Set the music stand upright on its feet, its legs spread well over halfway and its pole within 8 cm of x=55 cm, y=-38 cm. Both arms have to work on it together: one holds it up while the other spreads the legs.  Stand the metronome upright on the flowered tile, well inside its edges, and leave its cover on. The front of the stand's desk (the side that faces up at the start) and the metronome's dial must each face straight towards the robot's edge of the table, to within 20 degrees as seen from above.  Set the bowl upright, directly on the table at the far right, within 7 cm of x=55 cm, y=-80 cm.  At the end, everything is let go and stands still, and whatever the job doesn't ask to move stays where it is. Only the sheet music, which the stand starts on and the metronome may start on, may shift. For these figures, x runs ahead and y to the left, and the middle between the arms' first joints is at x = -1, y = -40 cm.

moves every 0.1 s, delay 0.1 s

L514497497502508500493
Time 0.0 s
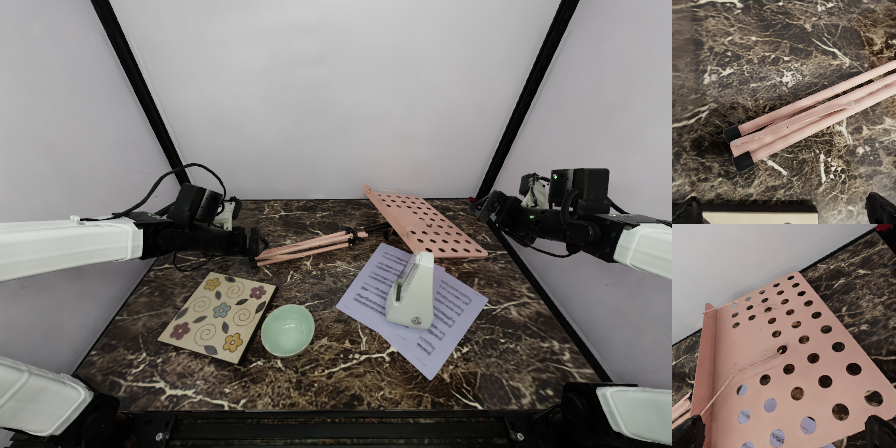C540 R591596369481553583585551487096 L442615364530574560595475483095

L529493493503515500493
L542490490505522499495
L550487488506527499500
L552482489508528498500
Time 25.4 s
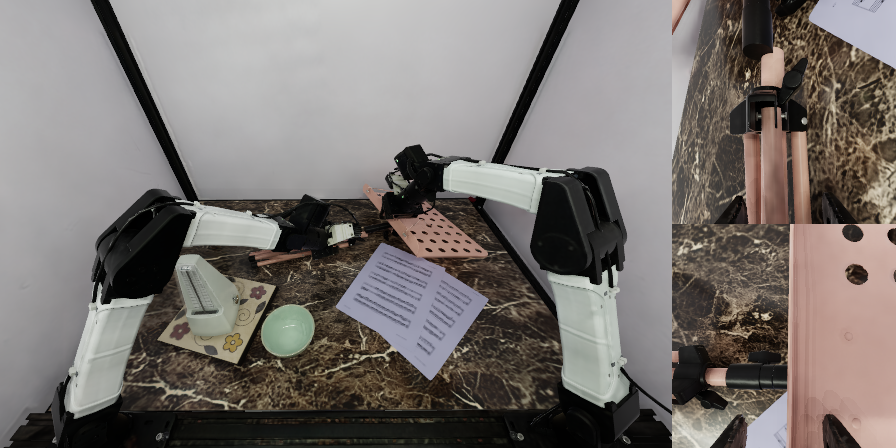C540 R538618398474584547596517524047 L499633385544567560519558421041

R494505507 L506498509
R495503505 L503498507
R496500504 L501497504
R497498503 L501497503
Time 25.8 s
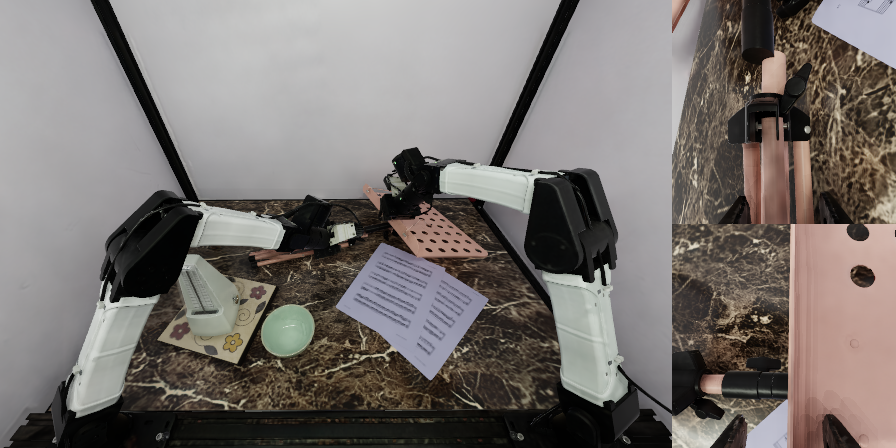C540 R537620399473584547596517524047 L500634387544566560519558421039

R497498503 L501496504
R497498503 L501496504
R497498503 L501496504
R497499502 L500497502
R498499502
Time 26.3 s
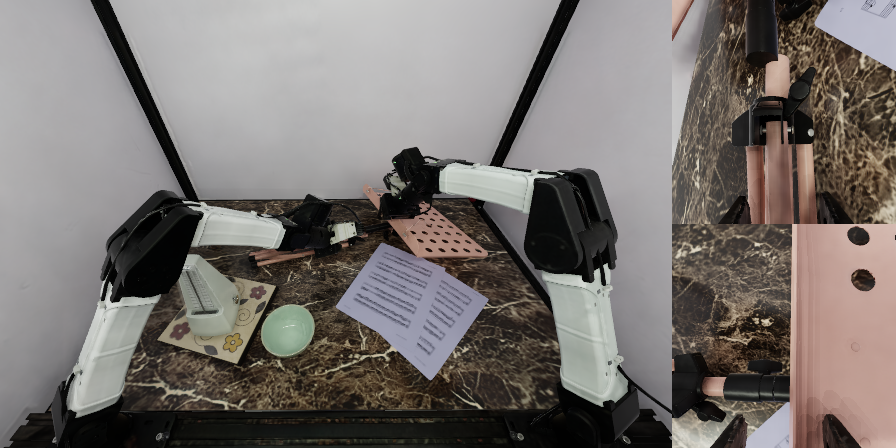C540 R537620400473584548596517524047 L500633387545566561520559422039

hold
hold
hold
hold
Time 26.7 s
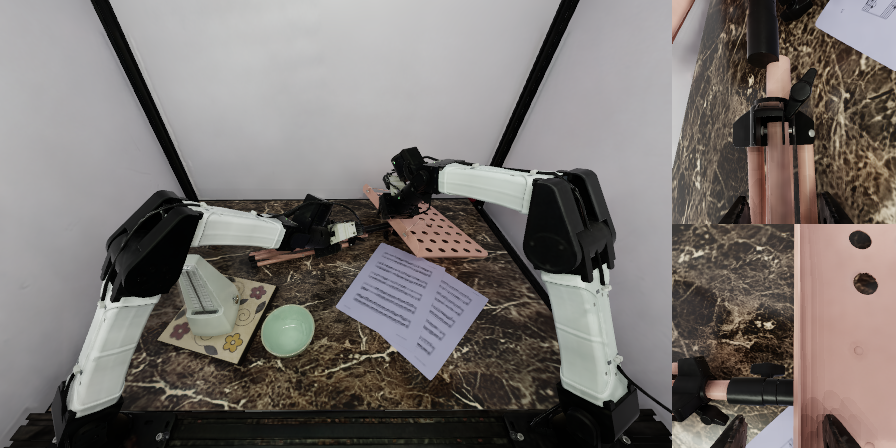C540 R536620400473583548596518523047 L500633387545566561520559422039

hold
R501500500500500500460 L500500501500499499461
R501500500500500500460 L500500501500499499461
R501500500500500500470 L500500500500500499478
L500501499500501501487
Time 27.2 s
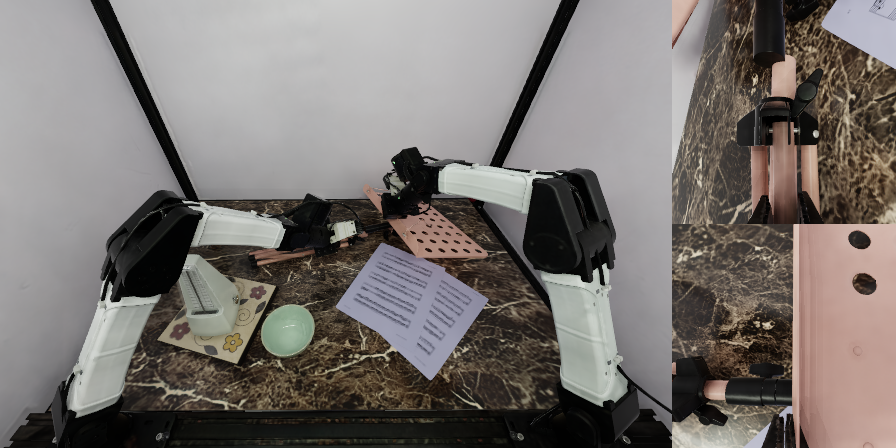C540 R536620400473583548596518523004 L500633388545565561522559422014

L500501498500501501487
L500501499500501501487
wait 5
R500489499 L500490499
R500479499 L500480499
R501464493503500499498 L501466495502502501490
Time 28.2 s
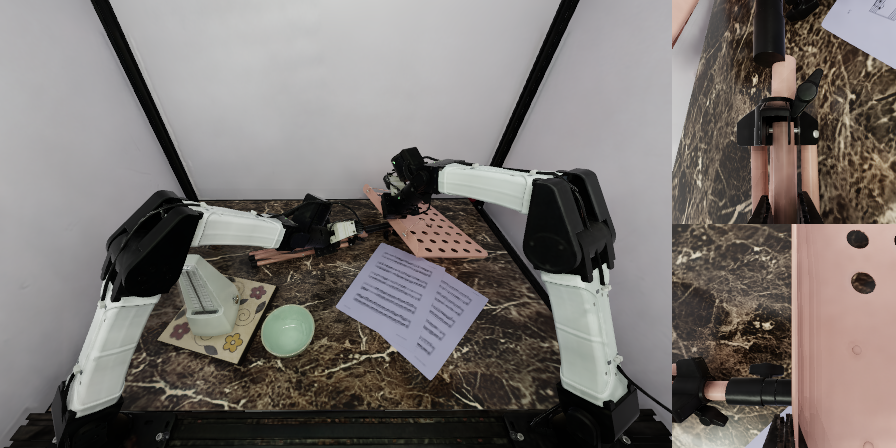C540 R536620400473583548596518522003 L500633388545565561522559422014

R503450487505501500498 L502452492505503501490
R505433478509503500498 L504438488509506501490
R507417469513505501498 L504422485512507501490
R511402461517507500498 L507409482516509500490
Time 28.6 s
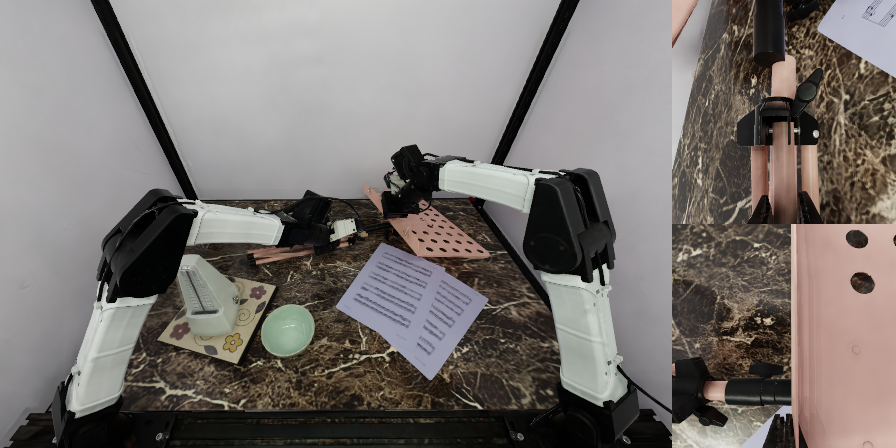C540 R536617398474584547596518520003 L500629386545567559520557421014

R513395457520508500498 L508403481519510500490
R511396455522508499498 L508404480521511500490
R509402454522508500498 L506408479521510501490
R507408452521508500498 L506411478521511501490
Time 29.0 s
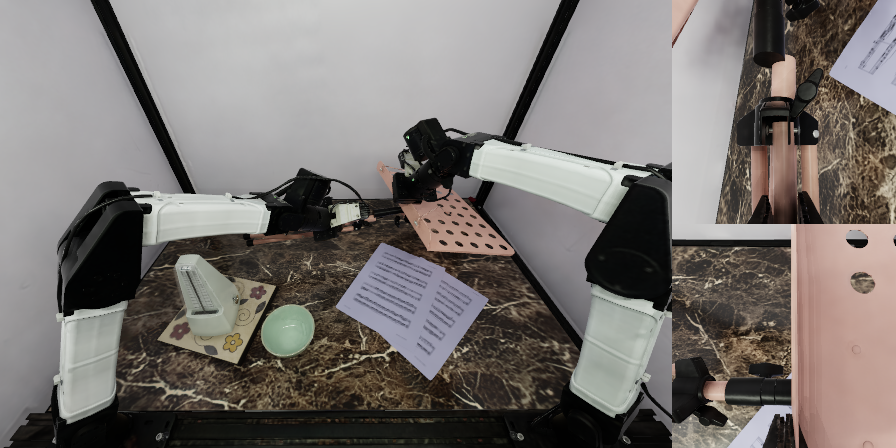C540 R540594388480577560598515513003 L503608381552558563513567427014

R507410451521508500498 L507413476520511501490
R507411449522508500498 L507412476521511501490
R507411447523508500498 L509410474522512502490
R507411446523508500498 L509409473522512501490
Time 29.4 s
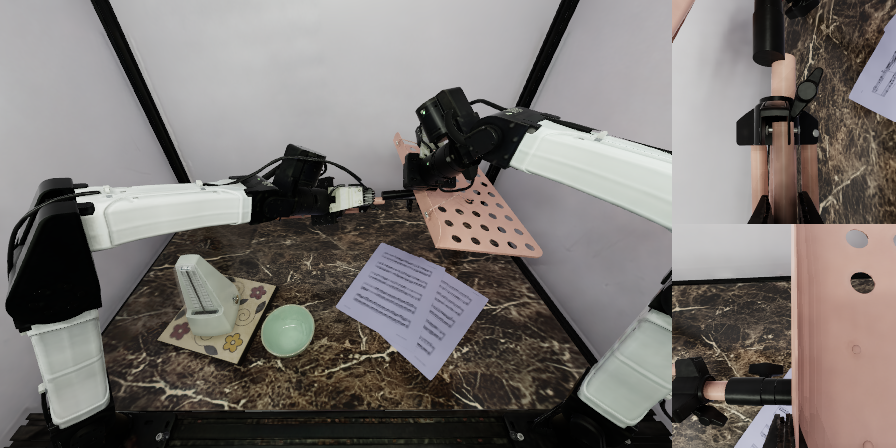C540 R543574376489567573599513504003 L505588376558549565506577437014

R506412446523507500498 L509409472522512501490
R505415448522507500498 L509411471522512500490
R505418449521506500498 L509413471522512500490
R504425451519505500498 L509418470520512500490
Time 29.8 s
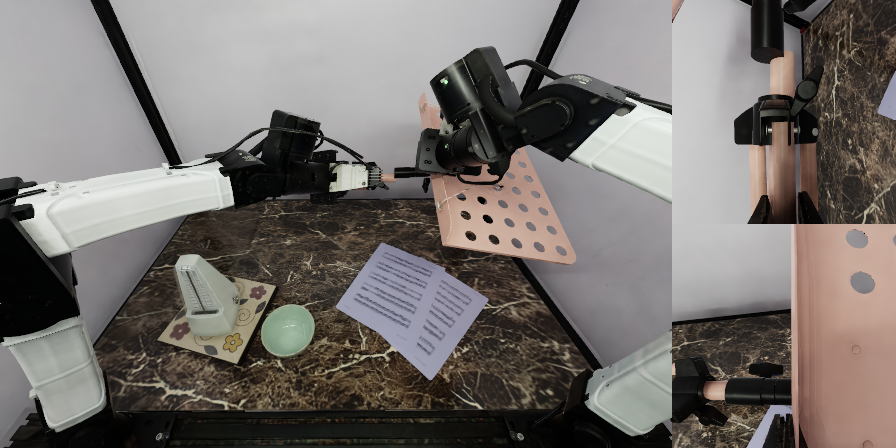C540 R545553363499553585599512494003 L508568371564538566500587450014

R504431452518504500498 L510424471519512501490
R511438456516505498498 L503432477517508501490
R517444459515507496498 L497439484516504502490
R530454466513510491498 L483454497513496503490
